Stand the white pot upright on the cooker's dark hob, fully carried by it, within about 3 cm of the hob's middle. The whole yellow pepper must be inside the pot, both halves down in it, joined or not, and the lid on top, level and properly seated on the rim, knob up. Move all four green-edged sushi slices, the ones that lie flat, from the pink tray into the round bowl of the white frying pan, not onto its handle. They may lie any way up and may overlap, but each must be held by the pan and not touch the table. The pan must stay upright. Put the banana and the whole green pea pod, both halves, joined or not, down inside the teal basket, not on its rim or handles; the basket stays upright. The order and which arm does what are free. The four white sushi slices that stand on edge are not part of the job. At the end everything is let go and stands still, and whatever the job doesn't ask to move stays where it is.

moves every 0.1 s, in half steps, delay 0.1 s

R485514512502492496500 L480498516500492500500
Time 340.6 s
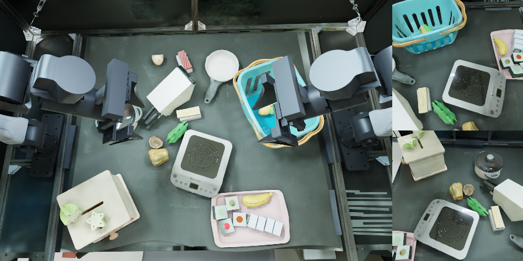C574 R528625287424565494495503600074 L465627294576565502499505400074

R469526525505482492500 L461496530500484498500
R454542533509470487493 L441498544500478498492
R444554532512458483493 L426510553500472502492
R447560525514450483495 L422526552499470508494
R453558523514446483500 L420538550497470512500
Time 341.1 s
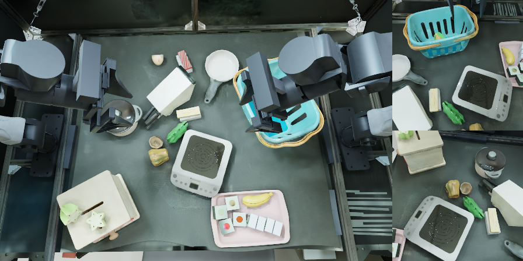C574 R521630294429570489485500599065 L458621300581558510509505400064

R459558526514448483494 L420542550497472514494
R461560530512452481500 L418542550497472514500
R464566533510456477494 L421540548497472512494
R468570533509460475500 L421542546497472512500
R471572531509462475495 L421544546497472512493
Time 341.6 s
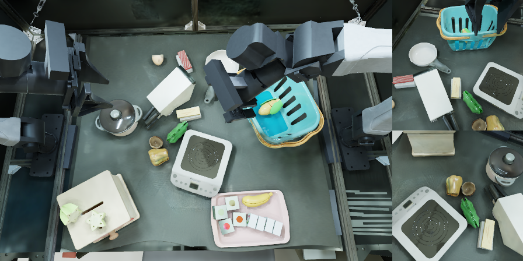C574 R509639302440577478460495591057 L445621310579556524526504404055

R473572531507464475500 L421544546495474514500
R470570533506466477495 L423546542495476514494
R470570533506466477500 L428548535495478514500
R488556521504474480500 L450546517494490516500
R494552516502476480500 L470544501492498515500
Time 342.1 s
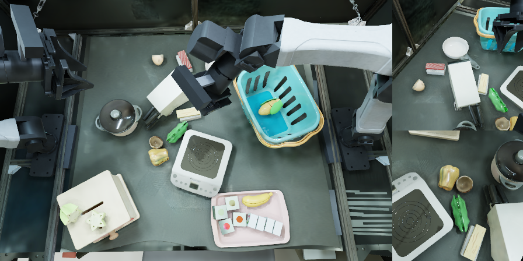C574 R498649310451583473444494582049 L431622321574554540546503411047

R499548514502478480500 L485540492492504515500
R490548515502478482500 L489538491495504514500
R499548514500484482500 L489538493495502514500
R509550511500486482495 L488538495494502516500
R511546507498486482495 L488532495495502514500
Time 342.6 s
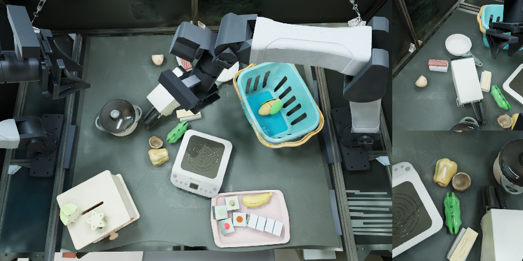C574 R493654313458586471435493576049 L429624321573556540546502411047

R507540507500488484500 L492520497497502508500
R505540507497488486500 L496510500
R510540505498490484500 L498504500
R509540507498490484500 L502498500
R507540507498490484500
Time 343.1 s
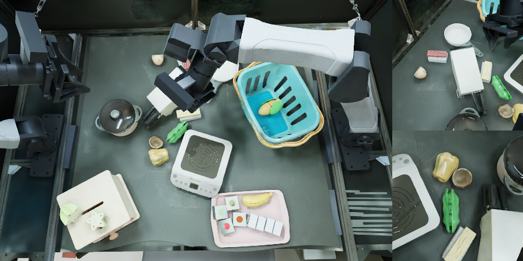C574 R491657315462588470430494571045 L428627320571560538545503411047

R512538503497492486500
R518536502497494486500
R520532498497496486500
R518530498497496488500
R516530500497498488500
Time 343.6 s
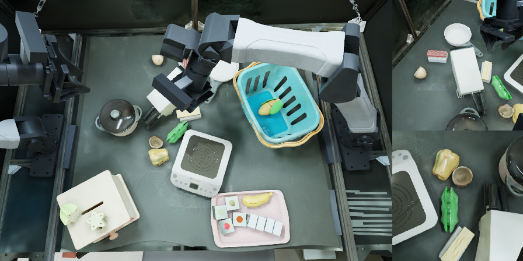C574 R490658316465589470428495569045 L428627320571560538545503411047

R516530500497498488500
R514528499497498490500
R510518501497500492500
R506508501
hold
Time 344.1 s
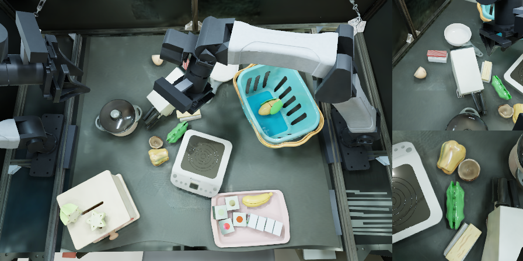C574 R492662316470590469427500569045 L428627320571560538545503411047

R498496498
R496494498
R496496498
R496496500
R496496500
R496496500
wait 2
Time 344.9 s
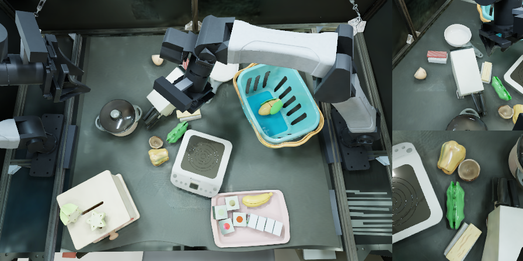C574 R492661316469590468427500569045 L428627320571559538545503411047

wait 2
R484512478502500502500
R468522459
R451532449506502505500
R438540437508502505500
R432538439511504507500
R431532447511508509500
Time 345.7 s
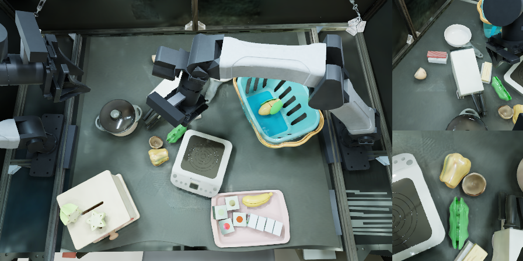C574 R487666307470590468426499567045 L428627320571559538545503411047

R432530457511508511500
R434534461511508511500
R447546468509508509500
R458554474509506507500
R473540487508506505500
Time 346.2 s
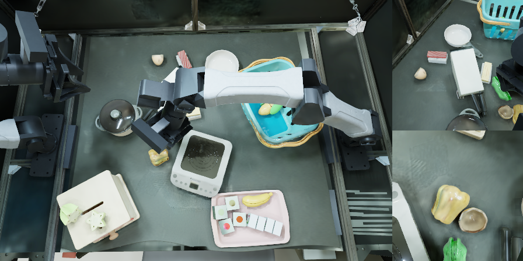C574 R476674297467590472427494568045 L428627320571559538545503411047

R482540498506506503500
R490542503504504500500
R493546505
R496550504
R497546506
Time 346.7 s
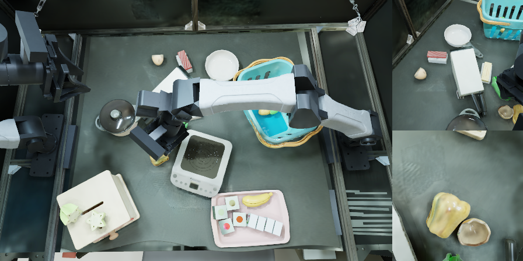C574 R474680295465590474427492568045 L428627320571559538545503411047

R497540508
R497530512504508500500
R496524518504510500500
R496518520502512500500
R500520520502512498495
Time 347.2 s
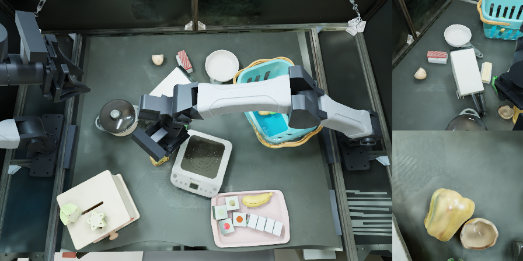C574 R474684295466590474428493569045 L428627320571559538545503411047

R504522522503514494495
R506524523503514494500
R506522521503512494500
R504514517502508496500
R501508512504506498500
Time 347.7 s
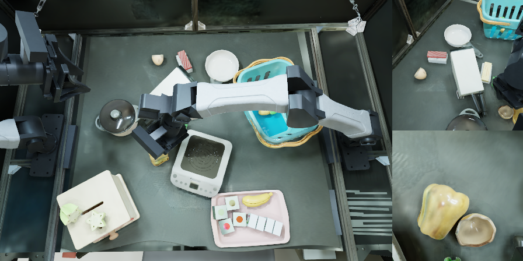C574 R474686297466591475431494572040 L428627320571559538545503411047

R501508510504504498500
R501508510
R501508510
R501506508
R501504506
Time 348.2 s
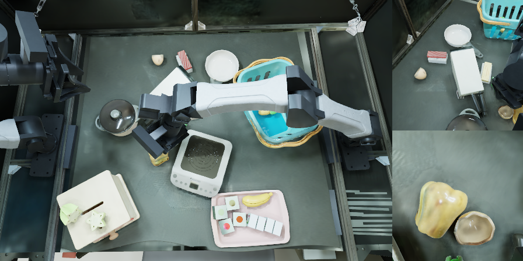C574 R475687298467591476432494573040 L428627320571559538545503411047

R500502504
hold
hold
hold
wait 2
R498500500500500502493
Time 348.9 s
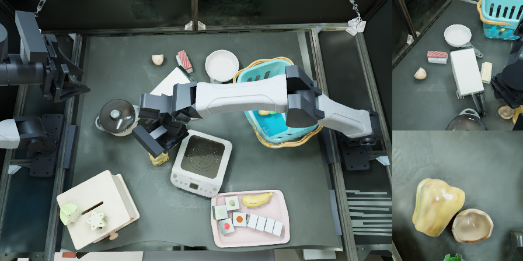C574 R475687298467592478433494574040 L428627320571559538545503411047

R500500500500500502493
R500500500500500500487
R502500500500500500487
R502498498500500500487
R502498498500500500487
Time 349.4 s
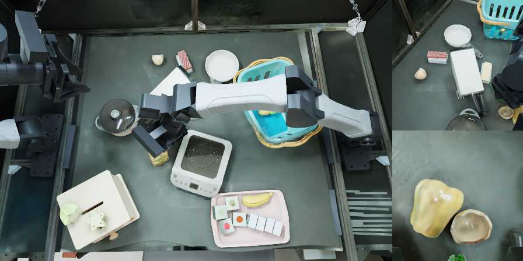C574 R474688298466591478433493574031 L428627320571559538545503411047

R502498498500500500493
R502486500500500500493
R502474500500500500493
R502450498500500502490
R504426498500500504490
